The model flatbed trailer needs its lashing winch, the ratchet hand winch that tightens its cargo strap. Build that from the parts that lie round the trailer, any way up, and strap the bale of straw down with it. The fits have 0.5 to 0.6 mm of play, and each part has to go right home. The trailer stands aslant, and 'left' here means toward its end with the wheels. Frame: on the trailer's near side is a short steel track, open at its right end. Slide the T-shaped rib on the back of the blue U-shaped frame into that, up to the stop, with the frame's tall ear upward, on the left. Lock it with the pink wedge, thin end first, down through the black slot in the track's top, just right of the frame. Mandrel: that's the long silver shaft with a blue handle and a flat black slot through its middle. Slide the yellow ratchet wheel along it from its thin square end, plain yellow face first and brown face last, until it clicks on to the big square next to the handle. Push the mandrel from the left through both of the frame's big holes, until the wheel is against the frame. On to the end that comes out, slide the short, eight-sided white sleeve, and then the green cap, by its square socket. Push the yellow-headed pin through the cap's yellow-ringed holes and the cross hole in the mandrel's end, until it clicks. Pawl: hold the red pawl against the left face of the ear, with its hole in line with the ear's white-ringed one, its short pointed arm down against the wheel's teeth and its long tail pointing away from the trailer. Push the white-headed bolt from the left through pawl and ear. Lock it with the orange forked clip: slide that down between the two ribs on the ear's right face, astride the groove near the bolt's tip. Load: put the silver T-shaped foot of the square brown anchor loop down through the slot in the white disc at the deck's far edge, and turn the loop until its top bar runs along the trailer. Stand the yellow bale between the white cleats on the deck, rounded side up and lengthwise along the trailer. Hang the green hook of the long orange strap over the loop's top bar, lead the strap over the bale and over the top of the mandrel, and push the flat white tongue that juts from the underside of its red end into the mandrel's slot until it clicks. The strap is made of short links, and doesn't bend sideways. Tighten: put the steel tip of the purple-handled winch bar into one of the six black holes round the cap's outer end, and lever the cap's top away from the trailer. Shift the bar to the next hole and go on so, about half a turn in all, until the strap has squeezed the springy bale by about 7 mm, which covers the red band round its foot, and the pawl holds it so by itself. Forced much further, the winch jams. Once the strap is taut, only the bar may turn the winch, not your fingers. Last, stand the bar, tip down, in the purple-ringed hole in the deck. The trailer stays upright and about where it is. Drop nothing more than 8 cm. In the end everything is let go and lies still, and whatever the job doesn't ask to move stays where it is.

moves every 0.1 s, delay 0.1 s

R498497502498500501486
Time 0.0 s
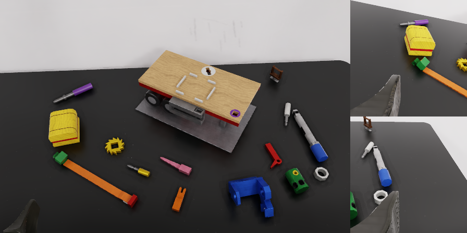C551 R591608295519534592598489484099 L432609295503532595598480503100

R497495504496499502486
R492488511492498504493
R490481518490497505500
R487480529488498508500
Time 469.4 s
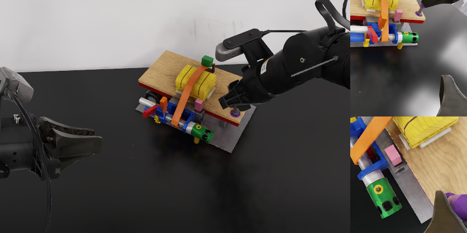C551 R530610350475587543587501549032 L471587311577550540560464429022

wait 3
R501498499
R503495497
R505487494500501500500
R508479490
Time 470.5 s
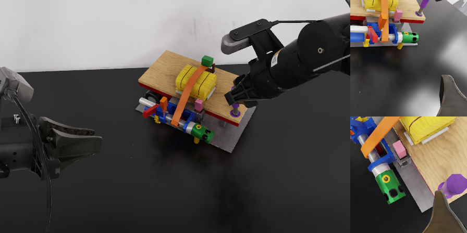C551 R532601344474586543587501549032 L471587311577550540560464429022

R518488472
R519493471
R520495467
R522496463
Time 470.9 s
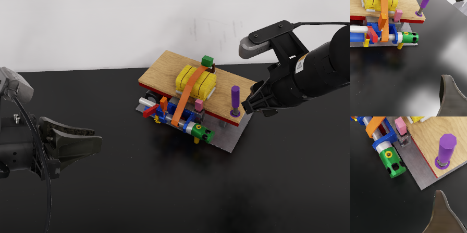C551 R538598334475587543587501549032 L471587311577550540560464429022

R517496474
R515497478
R514497480
R514498479
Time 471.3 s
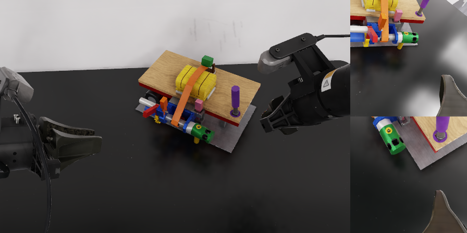C551 R542597327475586544588501548032 L471587311577550540560464429022

R512498481
R510499484
R509499486
R508499488
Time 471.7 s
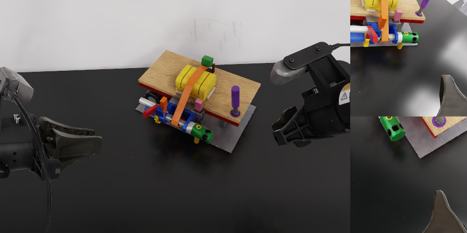C551 R544597322475586544588501548032 L471587311577550540560464429022

R508499489
R507499489
R508499489
R506499491
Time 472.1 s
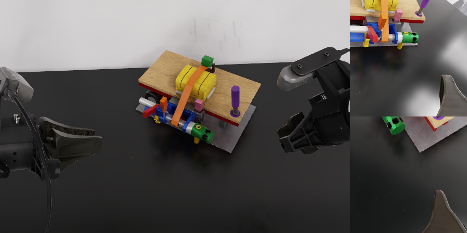C551 R546597319475586544588501548032 L471587311577550540560464429022

R505499494
R504499496
R504500496
R504500496
R503499497
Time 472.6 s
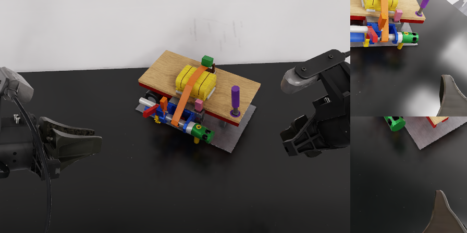C551 R546597318475586544588501548032 L471587311577550540560464429022

R502499498
R502500499
R501499500
hold
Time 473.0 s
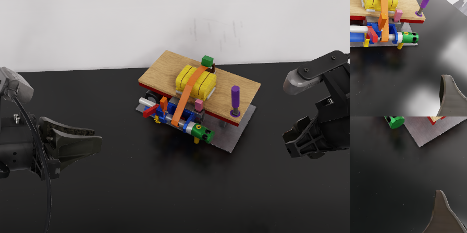C551 R547596318475587543588501548032 L471587311577550540560464429022

hold
hold
hold
hold
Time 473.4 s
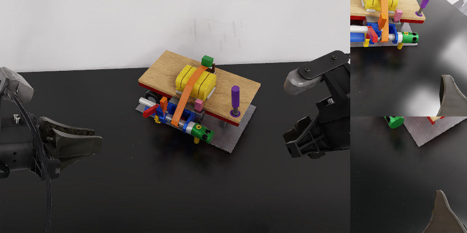C551 R547596318475587543588501548032 L471587311577550540560464429022

hold
hold
hold
hold
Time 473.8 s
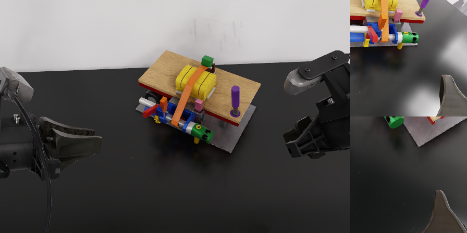C551 R547596318475587543588501548032 L471587311577550540560464429022

hold
hold
hold
hold
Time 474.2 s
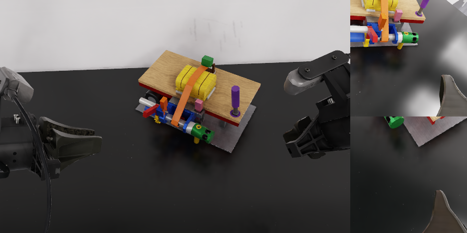C551 R547596318475587543588501548032 L471587311577550540560464429022

done
